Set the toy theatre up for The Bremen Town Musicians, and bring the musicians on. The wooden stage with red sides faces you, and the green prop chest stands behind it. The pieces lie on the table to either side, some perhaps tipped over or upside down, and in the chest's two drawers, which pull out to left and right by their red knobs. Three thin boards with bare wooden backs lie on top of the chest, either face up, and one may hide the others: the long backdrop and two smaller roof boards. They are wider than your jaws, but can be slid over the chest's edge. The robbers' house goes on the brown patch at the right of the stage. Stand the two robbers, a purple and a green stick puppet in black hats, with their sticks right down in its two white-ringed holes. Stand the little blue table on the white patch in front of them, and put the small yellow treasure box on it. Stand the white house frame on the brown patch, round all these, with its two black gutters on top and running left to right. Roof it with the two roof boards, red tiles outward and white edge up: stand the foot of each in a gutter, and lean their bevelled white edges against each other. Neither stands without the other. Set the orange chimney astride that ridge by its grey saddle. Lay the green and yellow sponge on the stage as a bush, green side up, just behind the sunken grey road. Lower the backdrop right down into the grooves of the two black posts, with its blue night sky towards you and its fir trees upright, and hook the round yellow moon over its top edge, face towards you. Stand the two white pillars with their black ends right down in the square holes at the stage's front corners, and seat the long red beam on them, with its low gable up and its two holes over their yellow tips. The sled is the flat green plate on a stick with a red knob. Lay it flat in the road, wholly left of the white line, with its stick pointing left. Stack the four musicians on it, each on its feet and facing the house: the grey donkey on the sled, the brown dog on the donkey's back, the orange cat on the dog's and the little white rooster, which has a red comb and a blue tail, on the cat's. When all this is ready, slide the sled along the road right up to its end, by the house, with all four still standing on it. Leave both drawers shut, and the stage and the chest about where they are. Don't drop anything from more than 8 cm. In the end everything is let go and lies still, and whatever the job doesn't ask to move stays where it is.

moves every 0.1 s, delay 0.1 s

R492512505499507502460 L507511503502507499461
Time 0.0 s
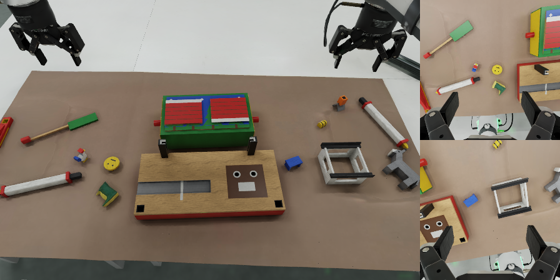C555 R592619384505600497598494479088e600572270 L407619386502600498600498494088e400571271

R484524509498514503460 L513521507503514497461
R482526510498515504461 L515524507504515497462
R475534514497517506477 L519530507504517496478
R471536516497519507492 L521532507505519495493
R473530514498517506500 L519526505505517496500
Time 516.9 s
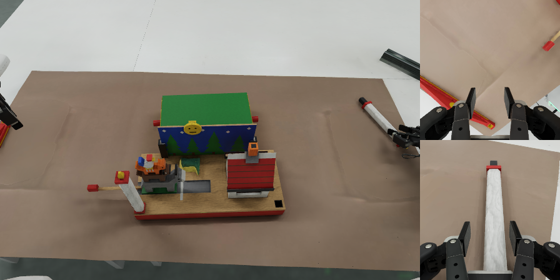C555 R671701403467549581593502536051e626588294 L370646362500600500568500426044e399570246

R501515513
R500516513
R500516513498501497500
R501514511498501497500
R502512508498500497500
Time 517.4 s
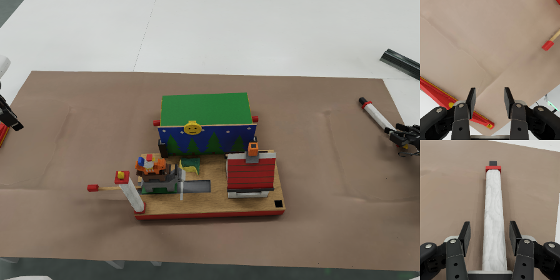C555 R670703406467548581593502536051e627589296 L370647361500600500568500426044e400570245

R502510506
R503510505
R503510504
R503510504
R502509504
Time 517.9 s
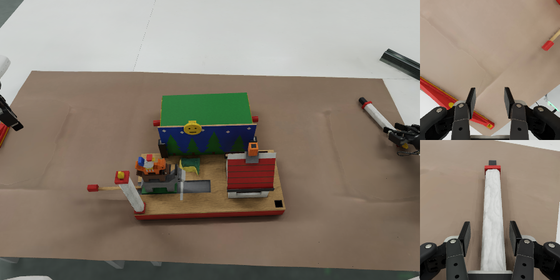C555 R670703407468549581593501536051e627590297 L370647361500600500568500426044e400570245

R501507503
R501503502
R502500500
R502498499
R502497498
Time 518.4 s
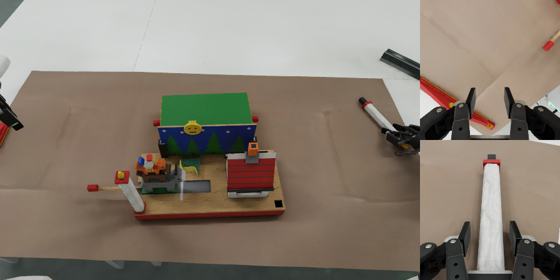C555 R670706408468551580593500537051e626592299 L370647361500600500568500426044e400570245

R500498498
R499498499
R498498499
R498498499
R498498499
R498498499
R498498499501500501460
R498498499501500501460
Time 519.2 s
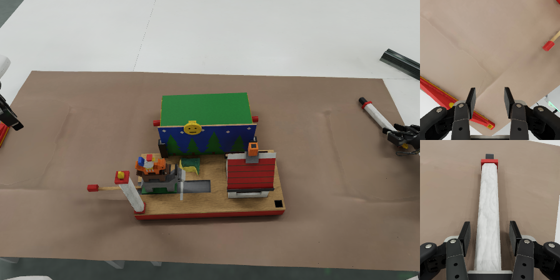C555 R671706408469551580593500536050e626592299 L370647361500600500568500426044e400570245

R498498499501500501460
R498499498500500501466
R498499498500500501473
R498499498500500501473
R498499498500500500473
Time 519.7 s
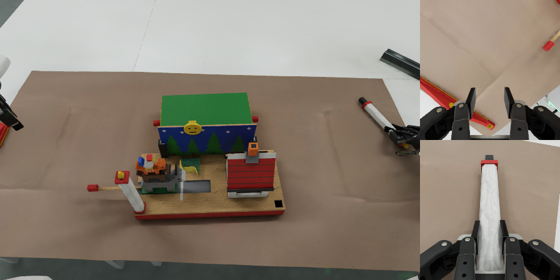C555 R671706408469550581593500536027e626592298 L370647361500600500568500426044e400570245

R499499498
R499499498
R499499498
hold
R496484497499501501490
R492469495497503502490
R482465487493507504490
R472466479488510506490
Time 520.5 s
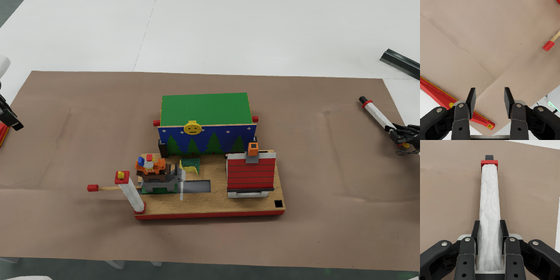C555 R670702407469550581594502534027e625589296 L370647361500600500568500426044e400570245

R467475475486510506490
R462480471485510507490
R462482470484511508490
R469486472485510507490
R469484472485511507490
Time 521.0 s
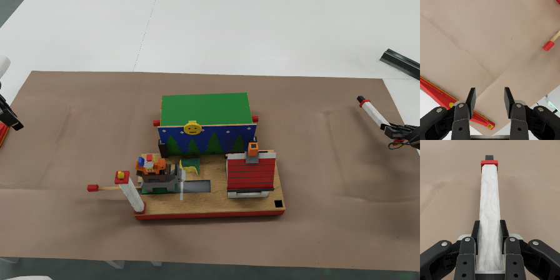C555 R658694400475558577597515520027e616579285 L370647361500600500568500426044e400570245

R469482472485512507490
R472483475486511506490
R470481475486511506490
R469479474486512507490
R473481477487512506490
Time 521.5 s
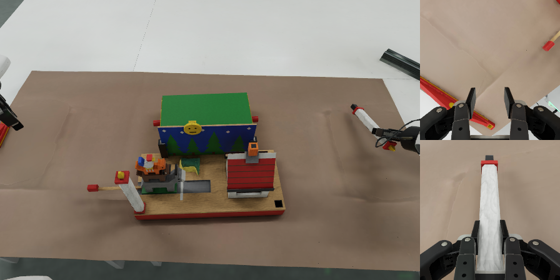C555 R645690390478569569596528503027e610573272 L370647361500600500568500426044e400570245

R471479476487512506490
R470478476487513506490
R474479478489512505490
R472477478489513505490
R471476477488513505490
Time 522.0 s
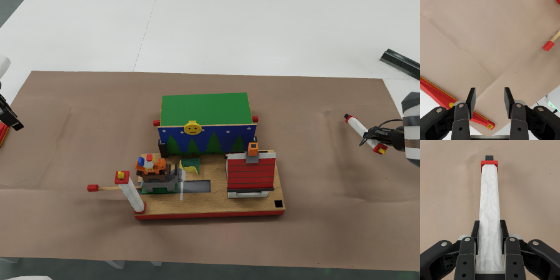C555 R632685381480578559592537483027e606569260 L370647361500600500568500426044e400570245

R474478480489512504490
R473476479489513505490
R474476477489514505490
R478478479489513505490
R476477478489513505490
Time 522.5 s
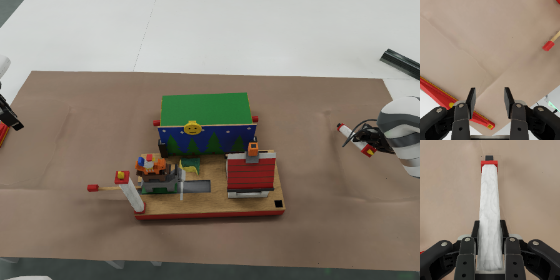C555 R619680373480585549584540464027e601568247 L370647361500600500568500426044e400570245

R475476477488514506490
R478477479489513505490
R477476478489513505490
R475475477488514505490
R478477480489513504490
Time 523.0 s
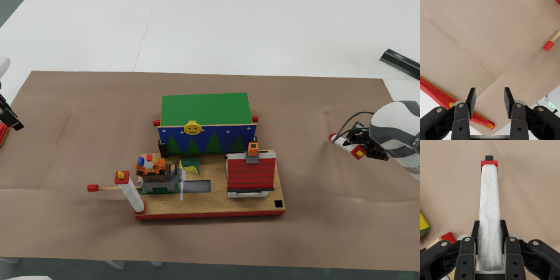C555 R607675364477589539573542446027e595569236 L370647361500600500568500426044e400570245

R477477479488514503490
R476476478488514503490
R480478481488513503490
R479476481488514503490
R478475481488514503490
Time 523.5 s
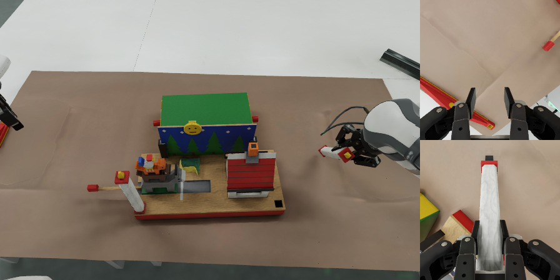C555 R594670355472592527559539429027e590572227 L370647361500600500568500426044e400570245

R480475485489513503490
R478474484489514503490
R475472484488515504490
R476474486489514504490
R473472486489514504490
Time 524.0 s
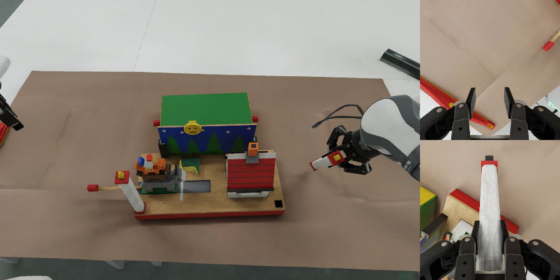C555 R583665345468593516545530416027e587574220 L370647361500600500568500426044e400570245

R469472485488514506490
R470473487490514506490
R467472486489514506490
R465471485489515507490
R466472486490514506490
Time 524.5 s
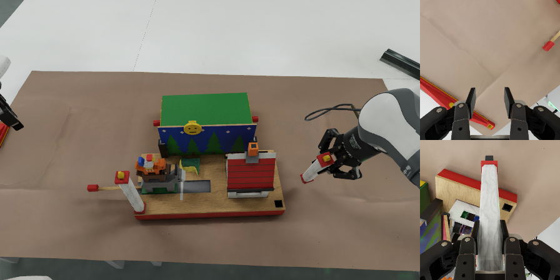C555 R572660337462592506529518406027e585576216 L370647361500600500568500426044e400570245

R467473487490513506490
R470474488491513506490
R472476489492512505490
R476478492493510504490
R482481496495508503490
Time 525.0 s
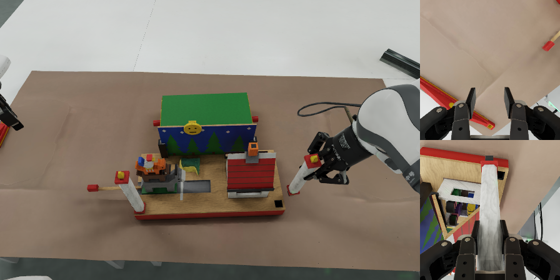C555 R561655330454589499515507401027e585578212 L370647361500600500568500426044e400570245

R486487499496507502490
R488491500497506501490
R489494501498506501490
R490496500498505501490
R490498500498505501490
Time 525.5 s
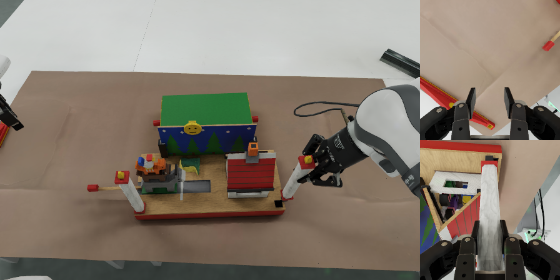C555 R556654328451587497510502401027e584579210 L370647361500600500568500426044e400570245

R491499500498505501490
R491499500498506501490
R493497502499505501490
R495495503500504500490
R497493505501504499490
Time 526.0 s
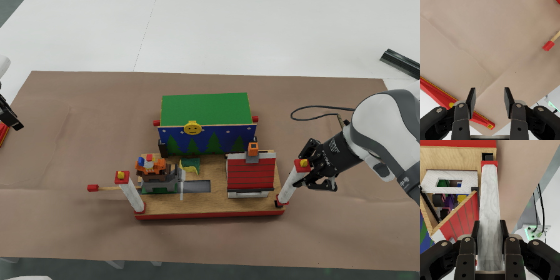C555 R554656326450586495508499400027e584579210 L370647361500600500568500426044e400570245

R497492505501504499490
R497492505501504499490
R497492505501503499490
R497492506502503499490
R498493505
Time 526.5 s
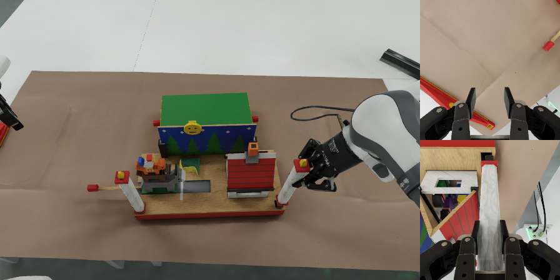C555 R554656326450586496506499400027e584579210 L370647361500600500568500426044e400570245

R498495504
R499497503
R500499502
hold
hold
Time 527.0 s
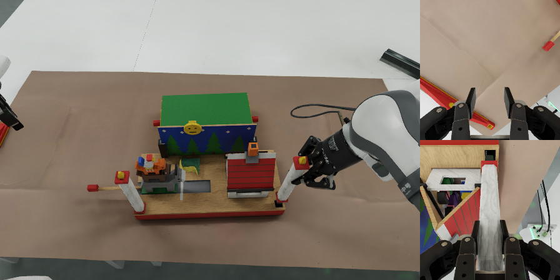C555 R553654327450587498504500400027e585580209 L370647361500600500568500426044e400570245

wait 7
R501502501
R501502501498500500490
R501503501
R501505501
R501505501
R501506501
R501506501
R501507501
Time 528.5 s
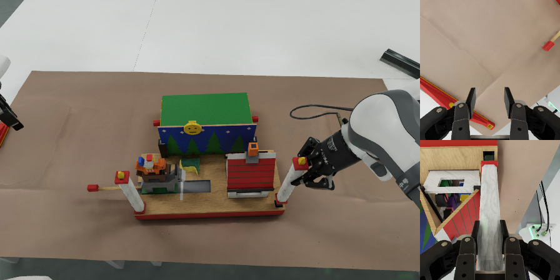C555 R553656327450587497504498400027e585579210 L370647361500600500568500426044e400570245

R501508500
R501508500
R501507499
R501506499
R502505498
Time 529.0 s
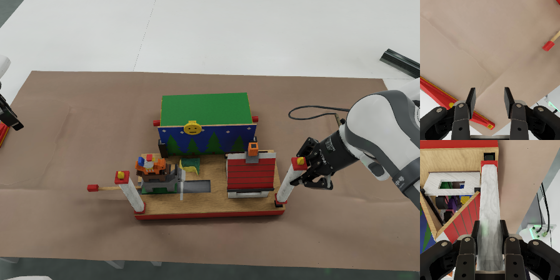C555 R553657327450587496503498400027e585578211 L370647361500600500568500426044e400570245

R502504498
R502504498
R501504498
R501502499
hold
hold
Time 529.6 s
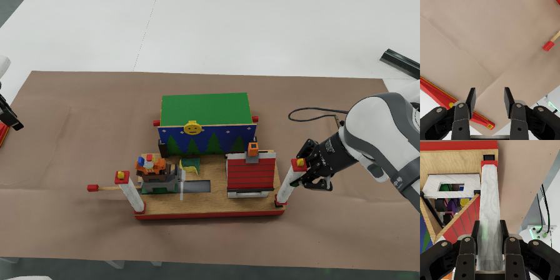C555 R553658327450587496503498400027e585578211 L370647361500600500568500426044e400570245

hold
hold
hold
hold
hold
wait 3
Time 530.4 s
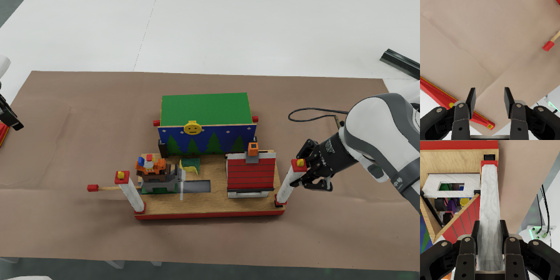C555 R553658327450587497504499400027e585578211 L370647361500600500568500426044e400570245

hold
hold
hold
R500505500
R500509500
R500509500
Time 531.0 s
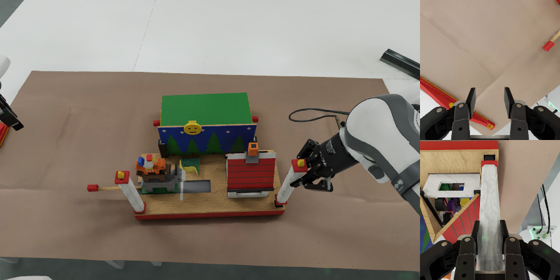C555 R553658327450587497504499400027e585579211 L370647361500600500568500426044e400570245

R500512500
R499512500
R499513500
R499513500
R499514501
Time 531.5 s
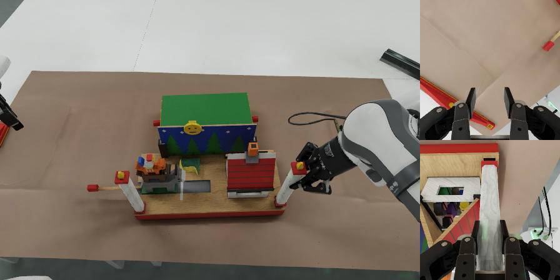C555 R554661327450587498503499400027e584579211 L370647361500600500568500426044e400570245

R499513501
R499511501
R498508501
R498506501
R498505501
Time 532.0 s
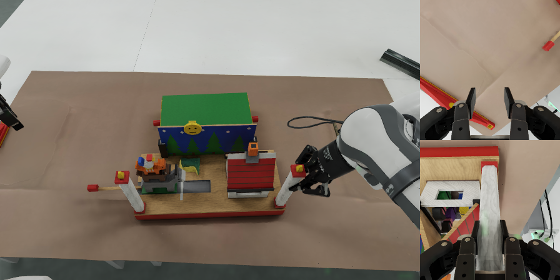C555 R554664327450587498503500400027e584579211 L370647361500600500568500426044e400570245

R498505501
R498505501
R498504501
R498504501
R498503501
R498502501
R497500501
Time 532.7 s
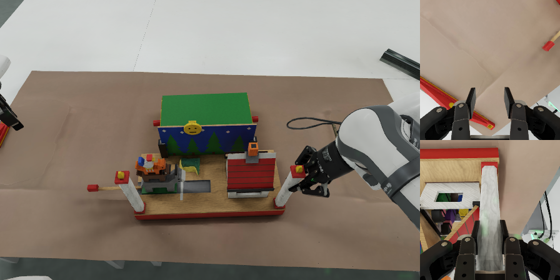C555 R554665327450587498503499400027e584578211 L370647361500600500568500426044e400570245

R498500500
R498500500
hold
hold
hold
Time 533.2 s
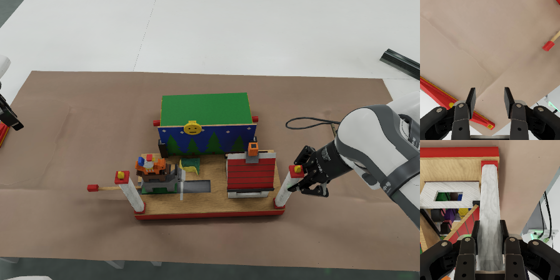C555 R553665327450587497504499400027e585578212 L370647361500600500568500426044e400570245

hold
hold
hold
hold
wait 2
R501500500500500500518
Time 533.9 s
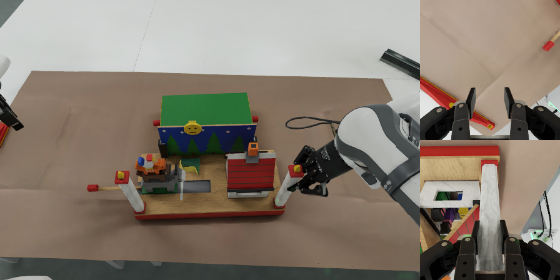C555 R553665327450586497504499400027e585578212 L370647361500600500568500426044e400570245

R501500500500500500518
R501500500500500500518
R501500500500500500512
hold
R501498500
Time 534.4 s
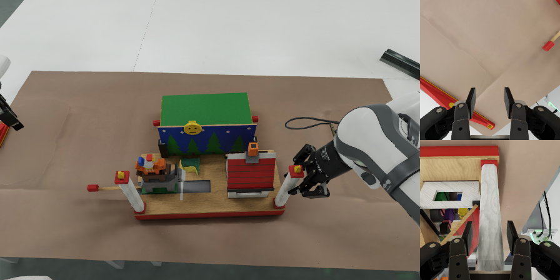C555 R553665327450586497504498400045e585578213 L370647361500600500568500426044e399570245

R501498500
R501498500
R501498500
R501498500
R501498500
R503495500 L487507499500495500500
R506491499 L474515498500490500500
R509488499501500499500 L462523497500485500500
R508490497 L468521497500488501500
R512483496 L465524496500487501500
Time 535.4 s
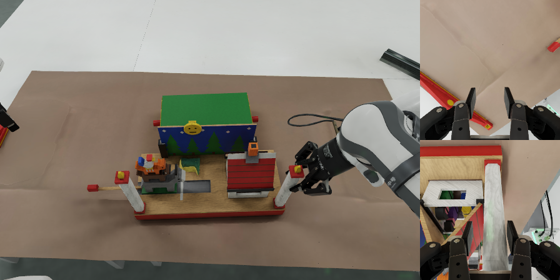C555 R554663329449586498503500400045e586577213 L364649361501600500574499432044e398569247

R516475494 L464524495500486502500
R520468495 L459526494500483502500
R517473495 L467520493500487502500
R519473495 L465522493499487502500
R520472495498502498500 L463523493500486502500
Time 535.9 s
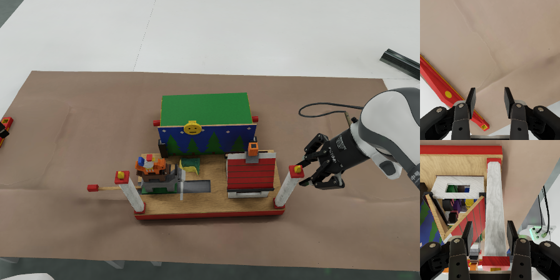C555 R558655329449586498505501400045e587578212 L352657361502600500584498446044e396569251

R522469495498502497500 L458526493500484502500
R524465496498502498500 L454529492500483502500
R524463496498502498500 L453530492499482502500
R524463495498502498500 L453530493499482502500
R524476504499498494500 L454529493499482502500
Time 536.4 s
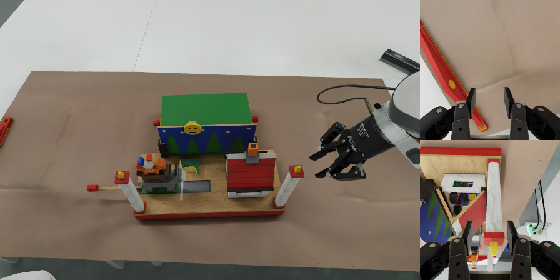C555 R565644329449586498506502400045e587578211 L338666359502600501593499463044e393570257

R524488512500494491500 L453528494499482502500
R524499519501490489500 L453526495499481502500
R517504516499491492500 L465518497500487501500
R517507522499489492500 L465518498500487501500
R519508526500488491500 L463519499500486501500
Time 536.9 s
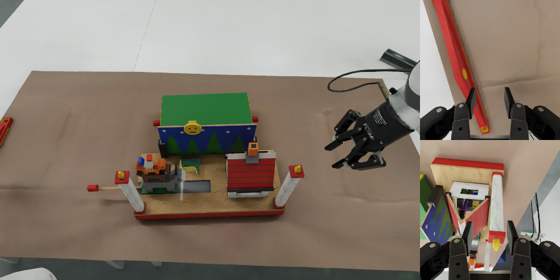C555 R573639333456590498513504401045e588576215 L324675357500600500599499483044e389571265

R522508530502486489500 L459522499500483500500
R516506524501490492500 L467518499500487500500
R517505525501489491500 L471526500501489500500
R520505527502487490500 L475532501501490500500
R522505529503486489500 L477537501501490500500
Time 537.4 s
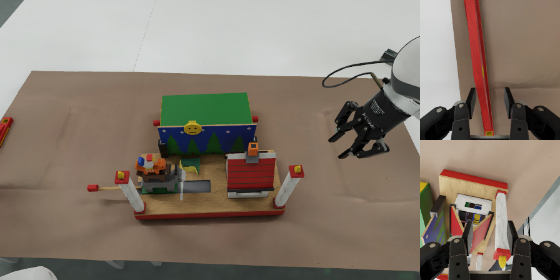C555 R579641341466594495528505404045e590572225 L312682356500600499600500498044e385573272

R526506535504484487500 L482528500501492499500
R529508539504482486500 L488518500501495499500
R523507532503485489500 L493507501501497500500
R522507532502485489500 L495500502
R522506531502486490500 L497498501
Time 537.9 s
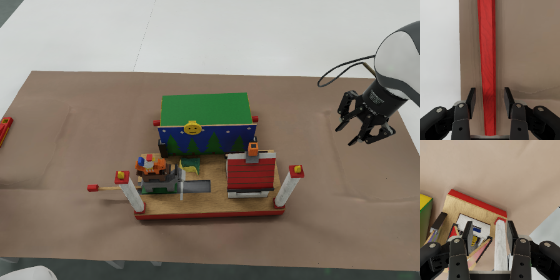C555 R588644351481598496547506412045e592570234 L308691356500600499600500504044e381575277

R522505530503486489500 L497498500
R516503522502490492500 L498499500
R514503519501492493500
R513502516501493494500
R514502515501493494500
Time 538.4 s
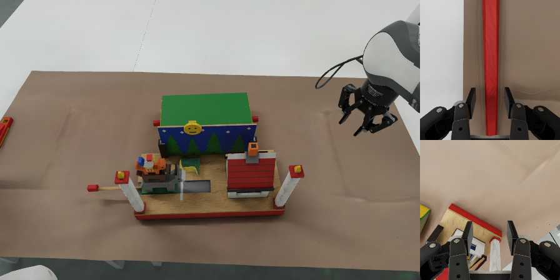C555 R594645359492600498559504419045e594569241 L307691357499600500600501505044e381575277

R513502514501494495500
R511502513500495495500
R510502512500495495500
R510502512500495495500
R510502512500495496500
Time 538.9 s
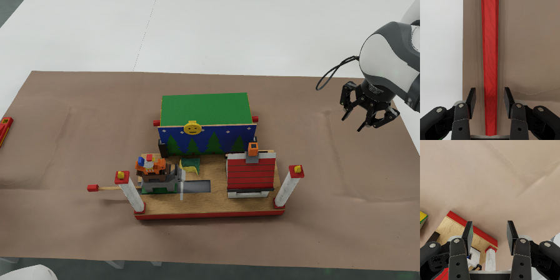C555 R597646363497600500565502424045e595569244 L307691357500600500600500505044e381575277

R509502510500496496500
R507502508500498497500
R506501506
R505501504
R505500503
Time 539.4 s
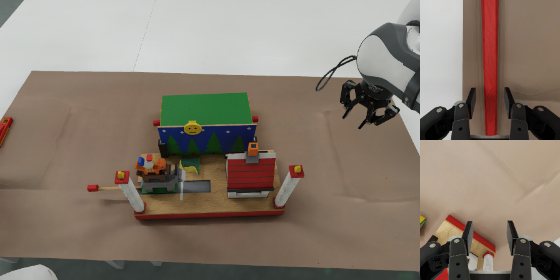C555 R598646365499600501567501426045e595569246 L307691357500600500600500505044e381575277

R504500503
R504500503
R503501503
R502501502
hold
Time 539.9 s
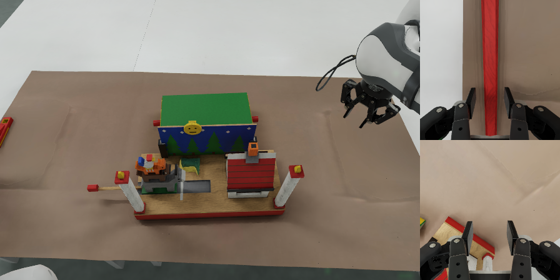C555 R599646366500600501567500426045e595569246 L307691357500600500600500505044e381575277

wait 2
R500499498
R500499497
R500499497
R500499497
R500499498
R500499498
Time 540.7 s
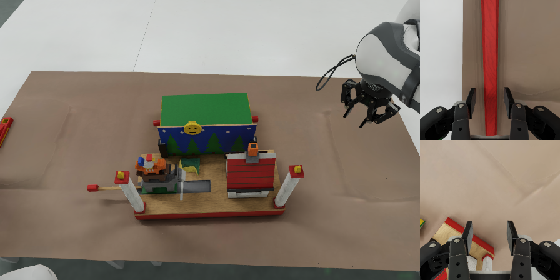C555 R600646367501600500568500426045e595569247 L307691357500600500600500505044e381575277

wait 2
L501508499
L501516499
L500522499
L500525500
L498524502
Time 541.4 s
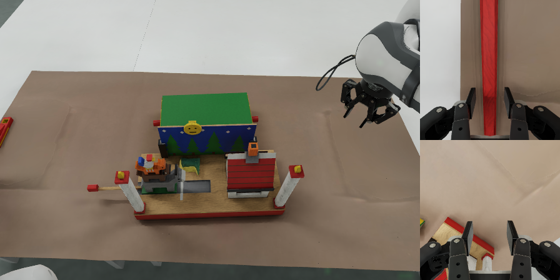C555 R600646366501600500568499426045e595569247 L308693356500600500600500506044e381575277

L497520503
L496518504
L496517505
L496517505
L496517505
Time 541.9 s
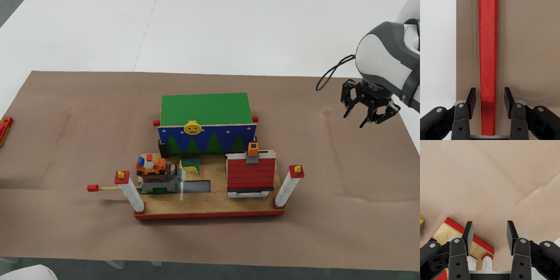C555 R600646366501600500568500426045e595569247 L308698355500600501600500507044e380576279

L496518505
L496517505
L496514505
L496511505
L497509505
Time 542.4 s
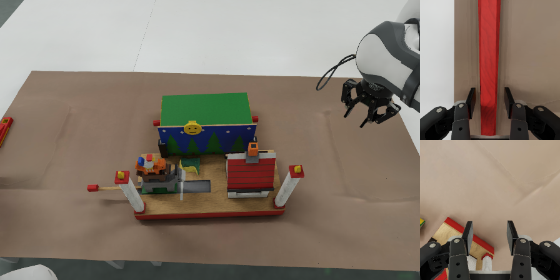C555 R600646366501600500567500426045e595569247 L308701355499600500600500508044e380576280

L497508505
L497507505
L497505505
L497502505
L498500504
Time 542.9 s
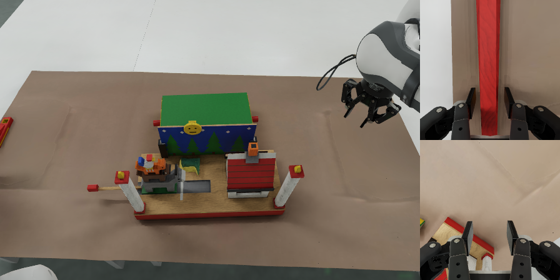C555 R600646366501600500567500426045e595569247 L308703356500600500600500506044e379577282

L499498503
L500498501
L501498499
L502499498
L502499498
